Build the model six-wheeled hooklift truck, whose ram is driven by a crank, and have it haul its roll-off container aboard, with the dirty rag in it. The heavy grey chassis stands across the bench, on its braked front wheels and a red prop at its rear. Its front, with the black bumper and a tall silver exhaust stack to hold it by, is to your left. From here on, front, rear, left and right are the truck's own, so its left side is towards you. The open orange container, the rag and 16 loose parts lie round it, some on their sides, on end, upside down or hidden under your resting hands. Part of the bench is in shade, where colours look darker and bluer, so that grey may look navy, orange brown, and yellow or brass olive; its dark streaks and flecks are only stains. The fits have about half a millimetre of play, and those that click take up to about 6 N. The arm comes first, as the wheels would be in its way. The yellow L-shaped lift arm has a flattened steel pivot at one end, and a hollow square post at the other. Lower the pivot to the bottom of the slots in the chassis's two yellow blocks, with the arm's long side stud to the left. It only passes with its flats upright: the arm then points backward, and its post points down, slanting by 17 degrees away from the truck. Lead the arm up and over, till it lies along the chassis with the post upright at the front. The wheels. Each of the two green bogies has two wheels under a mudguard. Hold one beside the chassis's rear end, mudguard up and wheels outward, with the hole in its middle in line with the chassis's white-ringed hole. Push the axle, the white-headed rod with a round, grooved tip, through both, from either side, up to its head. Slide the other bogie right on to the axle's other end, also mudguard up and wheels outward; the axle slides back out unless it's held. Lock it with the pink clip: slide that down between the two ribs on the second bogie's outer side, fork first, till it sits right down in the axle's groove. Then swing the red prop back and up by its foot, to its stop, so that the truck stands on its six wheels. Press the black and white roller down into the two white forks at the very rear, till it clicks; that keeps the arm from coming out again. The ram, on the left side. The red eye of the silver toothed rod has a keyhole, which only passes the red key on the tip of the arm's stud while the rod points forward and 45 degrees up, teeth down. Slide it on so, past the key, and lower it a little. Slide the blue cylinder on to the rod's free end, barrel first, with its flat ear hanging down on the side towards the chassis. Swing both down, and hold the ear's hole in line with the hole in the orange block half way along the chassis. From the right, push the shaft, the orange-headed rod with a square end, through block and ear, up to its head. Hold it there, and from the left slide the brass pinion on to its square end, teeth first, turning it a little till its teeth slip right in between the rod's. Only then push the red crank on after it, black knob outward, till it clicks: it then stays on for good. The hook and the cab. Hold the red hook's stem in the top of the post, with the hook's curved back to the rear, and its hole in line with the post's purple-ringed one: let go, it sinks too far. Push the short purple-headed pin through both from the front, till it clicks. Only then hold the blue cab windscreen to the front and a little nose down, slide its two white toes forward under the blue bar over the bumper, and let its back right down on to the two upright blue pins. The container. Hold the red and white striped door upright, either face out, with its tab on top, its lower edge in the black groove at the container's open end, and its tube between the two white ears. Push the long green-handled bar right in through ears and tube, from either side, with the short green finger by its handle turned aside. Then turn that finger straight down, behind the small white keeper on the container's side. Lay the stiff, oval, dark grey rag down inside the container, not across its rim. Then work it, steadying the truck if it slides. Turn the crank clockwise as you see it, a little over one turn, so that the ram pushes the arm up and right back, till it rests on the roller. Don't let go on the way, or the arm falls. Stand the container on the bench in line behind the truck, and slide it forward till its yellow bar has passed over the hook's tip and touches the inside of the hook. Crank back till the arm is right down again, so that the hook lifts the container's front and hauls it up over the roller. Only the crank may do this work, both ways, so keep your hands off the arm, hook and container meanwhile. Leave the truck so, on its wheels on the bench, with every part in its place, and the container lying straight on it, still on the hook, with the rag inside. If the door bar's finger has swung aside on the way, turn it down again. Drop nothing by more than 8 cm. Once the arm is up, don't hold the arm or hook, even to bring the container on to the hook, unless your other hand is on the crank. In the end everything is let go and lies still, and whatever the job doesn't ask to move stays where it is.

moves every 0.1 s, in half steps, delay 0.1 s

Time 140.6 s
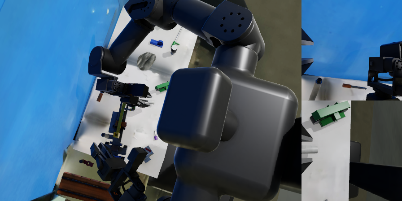C579 R497770303564574482474500404027e512690362 L455728259443538573564577509023e528688146

R497456517476534496500 L521516508534502487500
R499446522470542496500 L528520513541506483500
R510442537466550494500 L530530513544504475500
R521438541462556493500 L535536515548504465500
R525448544464552494500 L539542517541504455500
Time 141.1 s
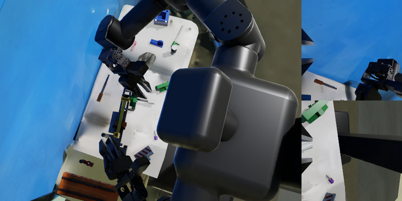C579 R498755311548559436435475428027e527685376 L464734263453518587580550533023e531691149

R526454541466546494500 L538546520531504448500
R524464533472538493500 L540544525525504444500
R522474529480532494500 L540542525522504442500
R515482517485522496500 L541538527519502441500
R510488513489516496500 L540538530514500441500
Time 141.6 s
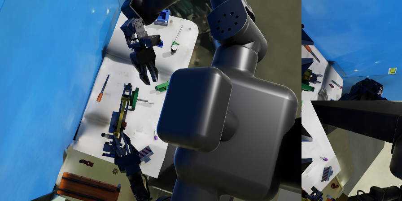C579 R502747317529543414418466455027e542682384 L473744268465520591593500536023e533697153

R504494505495508498500 L542536534512500440500
R504500505 L544532537511500438500
L544530539509498439500
L545530541507496439500
L546532543499494441500
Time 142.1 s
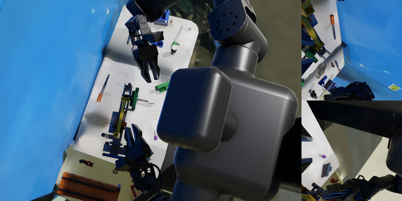C579 R503746318526540412416465459027e545681384 L484754277477529593575445536023e537702160

L547534544492492440500
L548534551487492442500
L548536553481492445500
L545534554476492452500
L539538552473492460500e527542587
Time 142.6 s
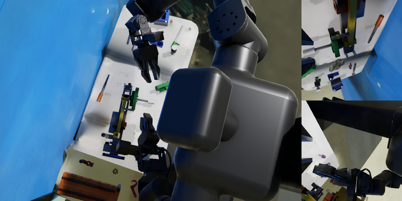C579 R503746318526540412416465459027e545681384 L497766289491554584535423553023e541710172

L531534548477492469500e524534581
L524532542478490477500
L516524530484492483500
L515514524492496488500
L506508508496498495500e483506501
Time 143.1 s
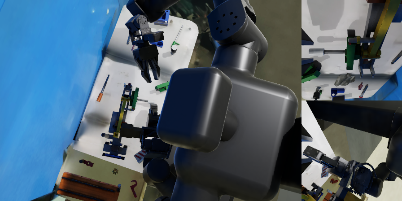C579 R503746318526540412416465459027e545681384 L503773298498569573515428568023e545717187

L503502503e482504490
L502504499
hold
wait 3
L501512511
L499522522499502503500
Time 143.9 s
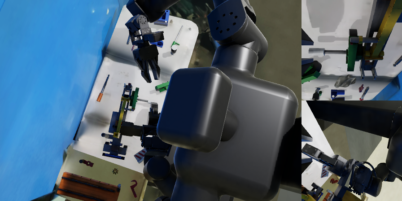C579 R503746318526540412416465459027e545681384 L503775299498570572515429569023e543718188

L501520526e474512510
L499516522e470510503
L501516513
L502510508
L501506506
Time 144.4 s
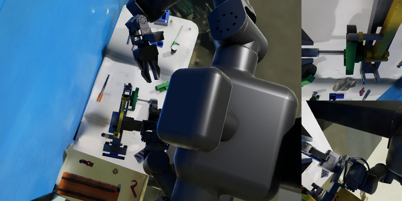C579 R503746318526540412416465459027e545681384 L503779303498570572516429569023e539720190

L499502507e477504493
L500500504502500499477e478504490
L502502499500502500477
L502502499500500500485
L502502499500500500485
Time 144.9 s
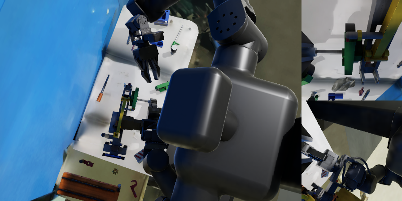C579 R503746318526540412416465459027e545681384 L503779305497569572516429568015e536720190

L504502498500500500485
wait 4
L500498500498500496490
L496496500
L489498501
L484498503
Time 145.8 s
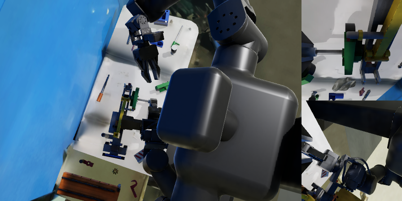C579 R503746318526540412416465459027e545681384 L503779304499569572515429569015e535720190

L484498503e473504495
L484500503e470504492
L484500503
L486500502
L486500502
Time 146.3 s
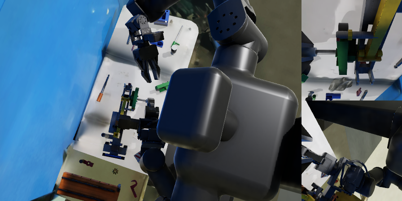C579 R503746318526540412416465459027e545681384 L500779305499570572515429569015e531721189

L484500503
L486500502
L486500502e479502497
L484500503e474502496
L486500502
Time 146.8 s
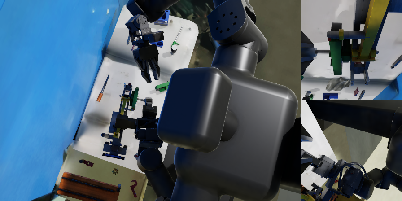C579 R503746318526540412416465459027e545681384 L497779306499569572514429569015e528722190

L486500502
L486500502
L487500501
L486500502
L482500504
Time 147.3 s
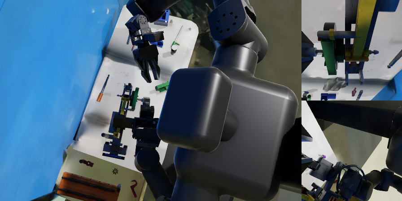C579 R503746318526540412416465459027e545681384 L496779306499569572515429569015e525722190

L484500503e479502498
L486500502e479500497
L486500502
L486500502
L492500502
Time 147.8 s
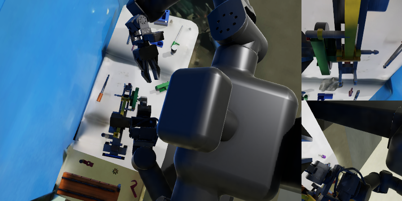C579 R503746318526540412416465459027e545681384 L493779307499569572515429569015e523722190

L496498500
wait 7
L496500502501498497490
L496498502
L495500503
L492500502
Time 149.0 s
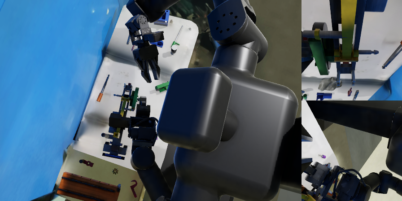C579 R503746318526540412416465459027e545681384 L492778307499569572513429569015e522722190

L492500502
L496500502
hold
hold
R503504501504490509500
R507510501509482516500
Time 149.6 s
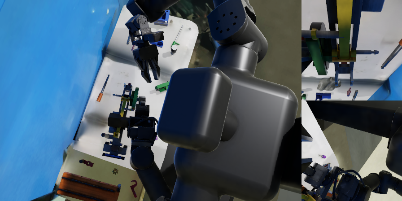C579 R504747318528542414418464456027e545681384 L492778307499569572513429569015e522723190

R504512500516472526500
R505512497520466533500
R505510496520460539500
R507514497523454540500
R506514495524454542500
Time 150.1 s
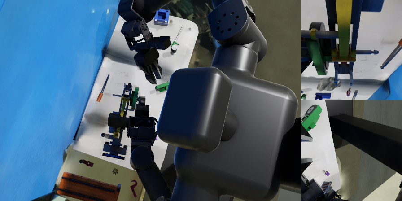C579 R507753319538567436450457425027e543680385 L491778307499569572513429569015e522723191

R506514495524454542500
R507514497525460546500
R505518496527464549500e536502506
R508516494527466549500e542506505
R511518491525466550500
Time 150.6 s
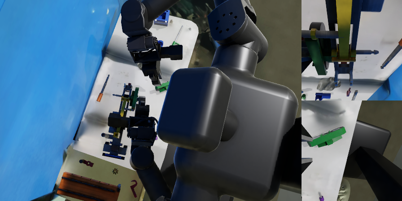C579 R509759320520593471499470405027e546679385 L491778307499569572513429569015e522723191

R509516491524468546500
R510514489521472541500
R507512492518478534500
R509512491514482526500
R506508493511486519500
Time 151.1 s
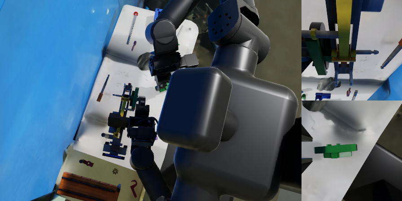C579 R509764320488599492529496404027e553680386 L491778307499569572513429569015e522723191

R506504493508490512500
R501502497503496505500
R503500497
hold
hold
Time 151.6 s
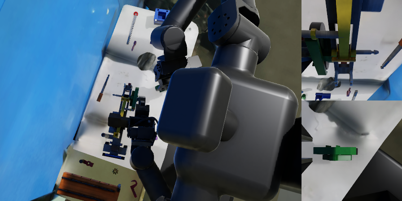C579 R509764319484599495533500405027e554681385 L491778307499569572513429569015e522723191

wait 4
R497512497
R494524496
R496530495
R497522497
R497522497
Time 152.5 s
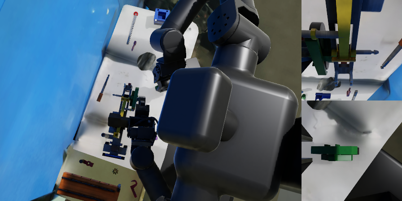C579 R508769319484598494533500406027e554683384 L491778307499569572513429569015e522723191

R495526498
R499522498
R500516500
R500516500
R499512498
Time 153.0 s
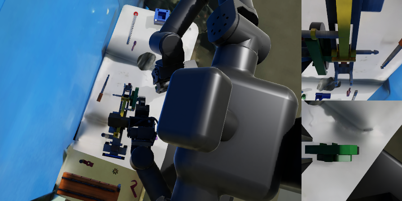C579 R507773318483598494533500406027e553685383 L491778307499569572513429569015e522723191

R499510498
R498506501500502500472
R500502500500502500472
R501502502500500500485
R501502502500500500486
